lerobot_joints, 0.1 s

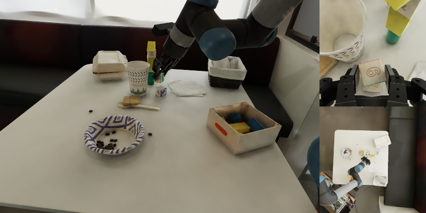R joints -216 -67 124 -173 -77 -25, 580 -182 83, 48 -7 -87, -14 -99 0, 33. Camera 226 386 355, 45 -72 -52, -84 -54 3
{"j1.pos": -215.7, "j2.pos": -67.4, "j3.pos": 123.7, "j4.pos": -172.7, "j5.pos": -76.8, "j6.pos": -24.6, "grip.pos": 39}

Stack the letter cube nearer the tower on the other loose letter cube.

{"j1.pos": -215.3, "j2.pos": -67.9, "j3.pos": 124.5, "j4.pos": -174.1, "j5.pos": -77.8, "j6.pos": -22.3, "grip.pos": 0}
